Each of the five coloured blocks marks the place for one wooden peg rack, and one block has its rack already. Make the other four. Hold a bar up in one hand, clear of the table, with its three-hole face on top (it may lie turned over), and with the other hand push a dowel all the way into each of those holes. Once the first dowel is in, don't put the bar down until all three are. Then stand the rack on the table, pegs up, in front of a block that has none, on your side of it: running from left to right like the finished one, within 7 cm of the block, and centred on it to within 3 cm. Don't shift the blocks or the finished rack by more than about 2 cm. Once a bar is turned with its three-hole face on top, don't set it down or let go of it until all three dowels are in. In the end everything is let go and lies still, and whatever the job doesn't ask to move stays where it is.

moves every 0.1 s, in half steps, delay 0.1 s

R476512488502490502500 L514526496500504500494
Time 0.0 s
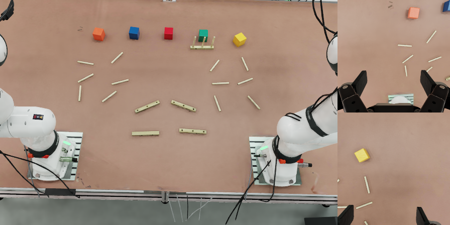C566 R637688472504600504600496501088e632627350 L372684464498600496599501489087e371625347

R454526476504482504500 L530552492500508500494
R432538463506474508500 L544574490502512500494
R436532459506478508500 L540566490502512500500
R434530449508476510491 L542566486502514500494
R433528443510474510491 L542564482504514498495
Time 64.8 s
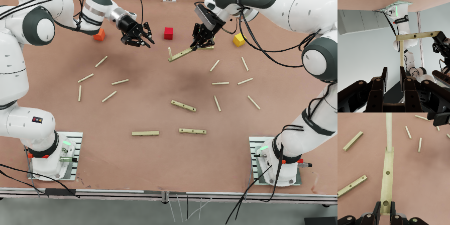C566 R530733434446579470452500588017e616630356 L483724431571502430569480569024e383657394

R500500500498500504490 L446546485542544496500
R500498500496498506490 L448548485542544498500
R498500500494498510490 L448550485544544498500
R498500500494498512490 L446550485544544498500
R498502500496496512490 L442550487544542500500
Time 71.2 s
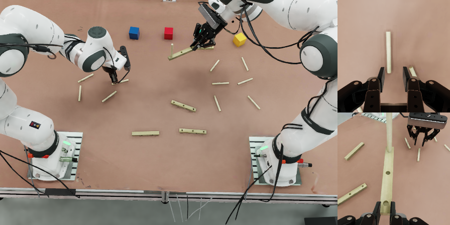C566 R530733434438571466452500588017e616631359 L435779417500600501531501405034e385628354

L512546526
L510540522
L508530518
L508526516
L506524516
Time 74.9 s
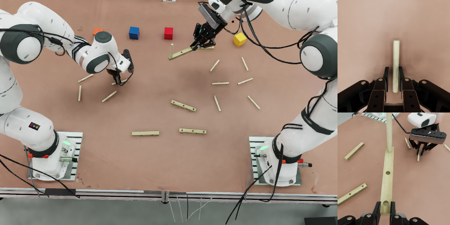C566 R530733434438571466452500588017e616631359 L436791421500600501532501405013e389635366

L498498498498500500492
L498498498498500500492
L498498498498500500492
L498498498
L498498498
L498498498
L498500498
L496500498
L498498498
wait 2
L500468498
L502438498496498500492
L504414498494496500492
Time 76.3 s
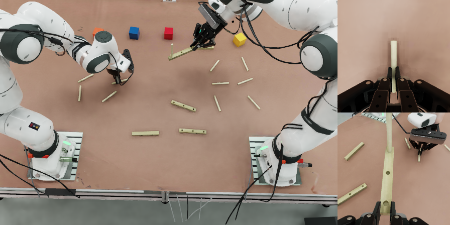C566 R530733434438571466452500588017e616631359 L436790421499600500533500405008e389634365

L514396500486490500492
L524392502480482502492
L538400504472476502492
L550410506466472500492
L558424509462466500492
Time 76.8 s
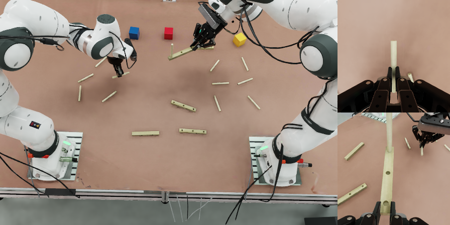C566 R530733434438571466452500588017e616631359 L441774422498599488542490410008e386631359

L562432511460462500492
L566442513458460500492
L572448515456460500492
L574450517454460500492
L574448517454460500492
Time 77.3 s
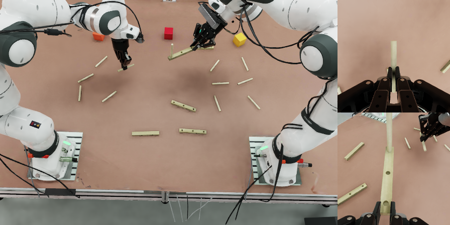C566 R530733434439571466452500588017e616631359 L450759422502593464561471426008e387633364

L574446519454460500492
L574444519456460500492
L574442521456460500492
L574440521456460502492
L574438521454460502492
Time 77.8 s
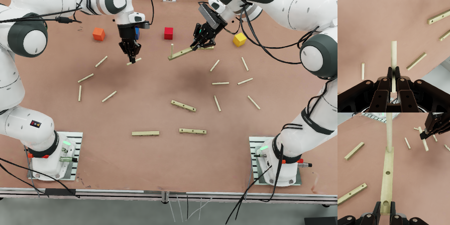C566 R530733434439571466452500588017e616631359 L461747424512581442576456453008e389641375

L574438521454460502492
L572438523454460500492
L572436523456460500492
L570436523456460500492
L570434521456460502492
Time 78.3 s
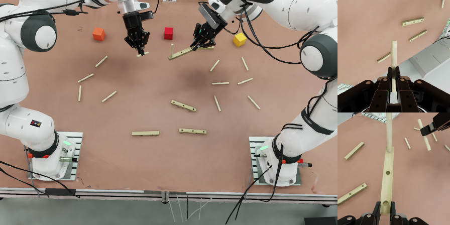C566 R530733434439571466452500588017e616631359 L473735426527563427585449486008e391649385

L570432521454460502492
L570430521454460502492
L568430521454460500492
L568430521454462500492
L566430519454462500492
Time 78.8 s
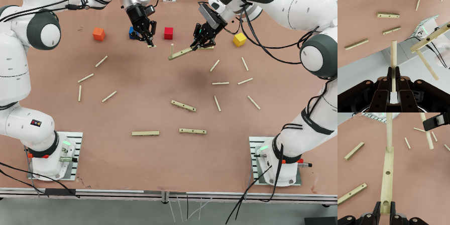C566 R530733434439571466452500588017e616631359 L485723429545544422585451522008e390654389

L564430519454462502492
L564430519456462502492
L566432519456460502492
L566438517458460502492
L566444511458460504492
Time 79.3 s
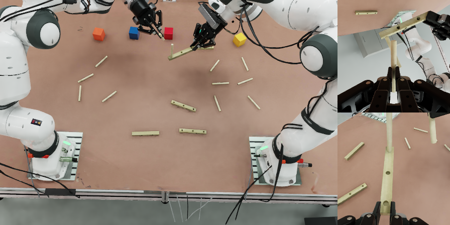C566 R530733434439571466452500588017e616631359 L496710432562523425577462551008e389655391

L562460497466466504492
L560472487472472506492
L556488471482478506492
L556502463488484504492
L556514457492488504492
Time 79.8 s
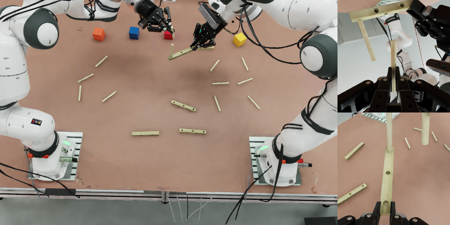C566 R530733434439571466452500588017e616631359 L508703432572510432568473568008e390654389

L554520457496490504492
L540516466498492504492
L530518476500492504492
L520520484500492502492
L514524492500492502492
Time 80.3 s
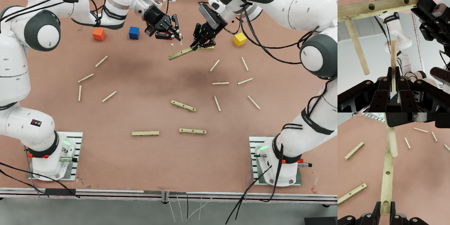C566 R530733434439571466452500588017e616631359 L516706425573509432568476570008e392653388

L512526494500492502492
L510528496502492500492
L510528498502492500492
L510526498502494498492
L510526500502494498492
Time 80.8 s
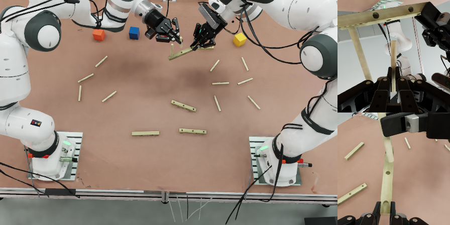C566 R530733434439571466452500588017e616631359 L516710424573510433567477570008e393653388

L510528502502494498492
L512530502502494498492
L512524502502494498492
L512520502502494498492
L510516502502494500492
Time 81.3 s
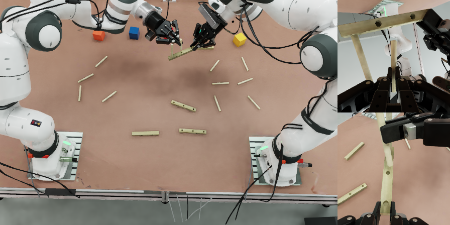C566 R530733434439571466452500588017e616631359 L516712424574510433567477570008e393654388

L510512502502494500492
L510512502502494500492
L510512502502494500492
L510512502502494500492
L508510502
L504506500
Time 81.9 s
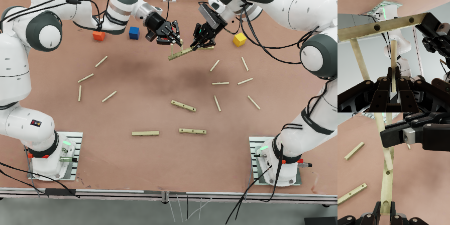C566 R530733434439571466452500588017e616631359 L517713424575510434566477571008e393654388

hold
hold
hold
hold
hold
hold
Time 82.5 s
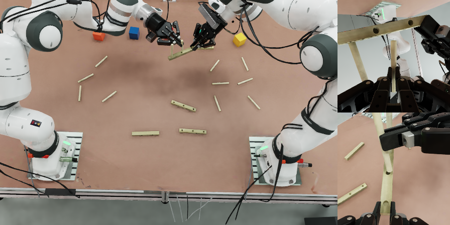C566 R530733434439571466452500588017e616631359 L517714424575510435565476572008e393654388

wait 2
L500502498
L500506498
L500508498
L500508498
L500508500
L500506500
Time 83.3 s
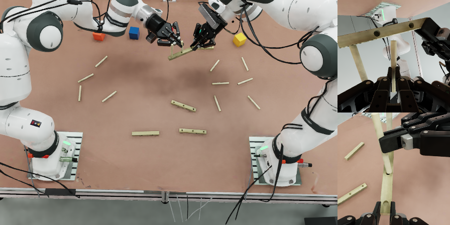C566 R530733434439571466452500588017e616631359 L518715424575510435565476572008e394654388

L502506500502498502492
L502506500
L502506500
L500504498
L498504498
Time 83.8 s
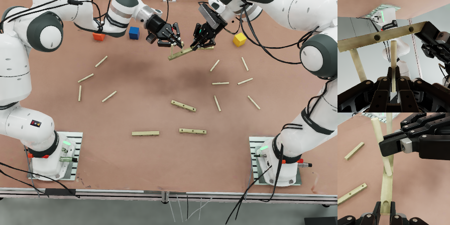C566 R530733434439571466452500588017e616631359 L518716424576511436565476572008e394654388

L498504500
hold
L500504500
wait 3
L500504498
L498504498
L498504498
L498504498
L498504496
L498504496
L498504494
L496504494
L496504494
L496504494
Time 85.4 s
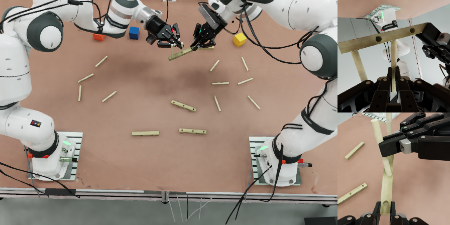C566 R530733434439571466452501588017e616632359 L518717424576511436565476572008e394654388

L496504494
L496504494
L496504492
L496504494
L496504496
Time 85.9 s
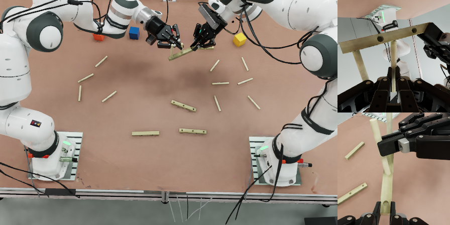C566 R530733434439571466452501588017e616632359 L518718423576511436565476572008e394653388

L496504496
L496502496
L498502496
L498502496
L498502496
L498502496
L498502496
L498502496
L498502498
L498502498
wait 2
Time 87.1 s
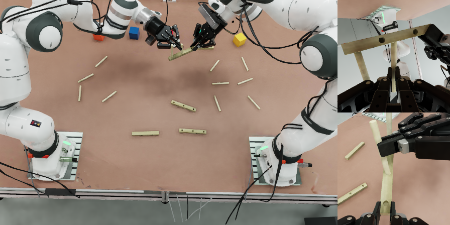C566 R530733434439571466452501587017e616632359 L517718423576512436564476573008e394653387

hold
L500498502492502502492
L500498504484502504492
L502498508478502504492
L502496512472502506492
L502498516468504504492
L502498518466504504492
L504498520464506504492
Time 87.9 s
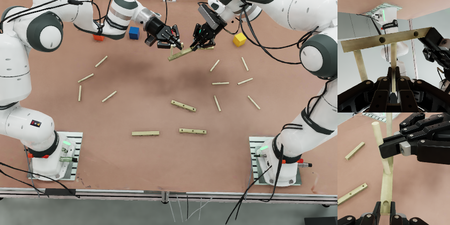C566 R530733433439571465451501587017e616632359 L517718423577509436564485575008e394654388

L504498520464506504492
L504498518472506502492
L502498514480506500492
L502498512486506498492
L502498510488504498492
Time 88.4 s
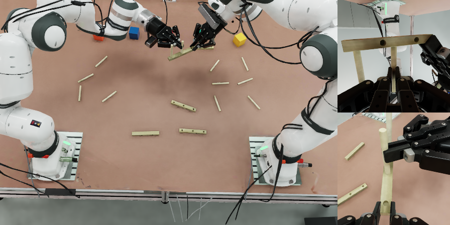C566 R530733433439571466452501588017e616631359 L518719425576503436565495576008e394658391

L502498508490504498492
L502500508490504500492
L502502508490504500492
L502502510490504500492
L502502508490504500492
L502502508490504500492
L502502508490504500492
L500502508490504500492
L500502508490504500492
L500502508492504498492
L500502506494504498492
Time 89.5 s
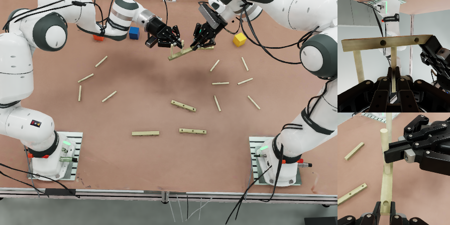C566 R530733434439571466452501588017e616631359 L518719426576501435565497576008e394659392

L500502506494504500492
L500502506494504500492
L500502504494504500492
L500502504494504500492
L500502504496504500492
L500502504
L500502504
L500502504
L500502504
L500502504
L500502504
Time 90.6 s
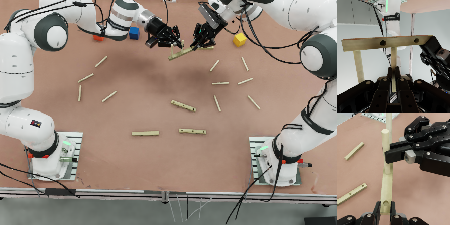C566 R530733434438571466452501588017e616631359 L518719426576500435565498576008e395661393

hold
hold
R498500496
R498500496
R498500496
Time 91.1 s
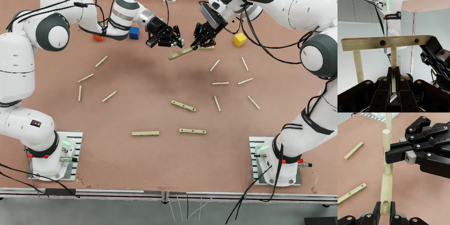C566 R530733434438571466452500588017e616631359 L518719426575499434566499575008e395662394

R498500496
R498500496
R498500496 L500502500500498500516
R498500496 L500502502500498500516
L500502502500498500516
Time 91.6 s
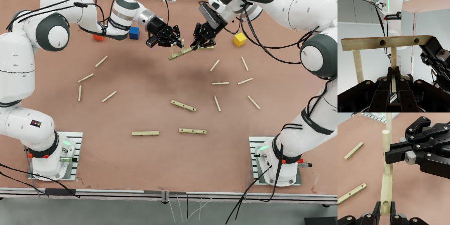C566 R530733434438571466452500588017e616631359 L518719426575499433567498575012e395662394

L500500502500498500508
L498496504
R504502502 L498494504
R504502502 L476492524
R504502502 L454492544
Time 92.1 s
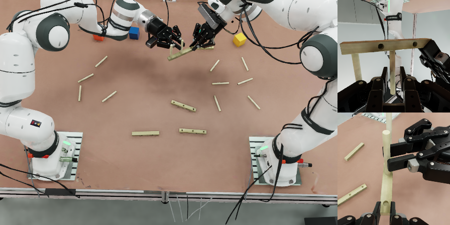C566 R529733433438571466452500588017e616631359 L518720426574499433567499574024e394663394

R504502502 L429492555
R504502502 L413490559
R504502500 L415490553
L416494543504504498500
L416500535508508498500
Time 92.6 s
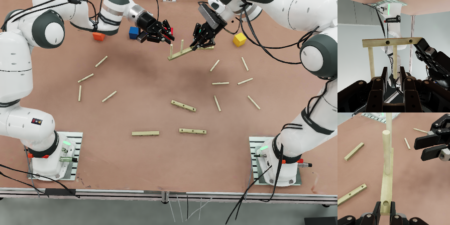C566 R530733434438571466452500588017e616631359 L505721436575501434566499575024e389663396

L430500525510510498500
L430510519520516498500
L428520513530522498500
L424528509540528496500
L422530509544530496500
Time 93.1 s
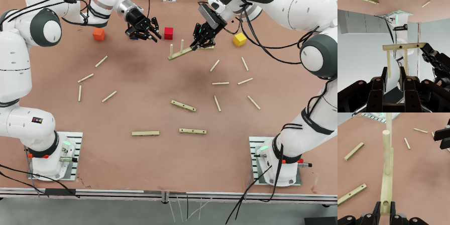C566 R530733434438571466452500588017e616631359 L490725439569510428572494569024e385664398

L420532509546532496500
L420532507546532496500
L422532505546534496500
L422532503546534498500
L422530501546534498505
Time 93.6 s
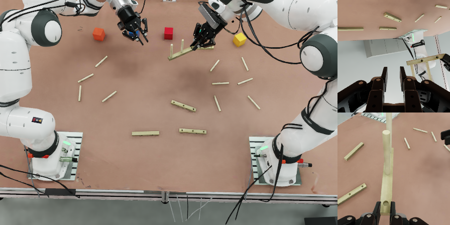C566 R530733434438571466452500588017e616631359 L474734441554533423584478550024e385665398

L422528499546536500505
L420524497548536500505
L420524497548536500500
L420526495550534500500
L418528491550532500500
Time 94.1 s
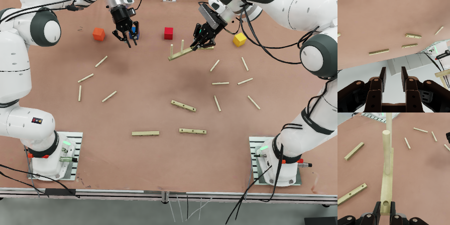C566 R530733434438571466452501588017e616631359 L459743444537555425592470523029e385661396

L416528487550532500500
L412528483548534502500
L408528481548534502500
L408528481548534502500
L408528481548534502500
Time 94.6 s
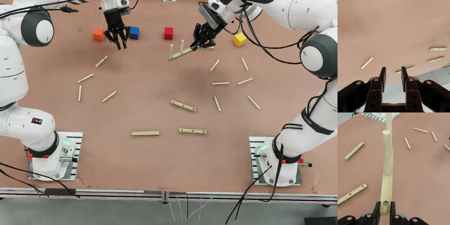C566 R530733433439571466452501588017e616631359 L446751446523574437595469498029e384652390

L406528479548534502500
L404528477546534502504
L404528477546534502500
L402528477546534502505
L402526477548534502500
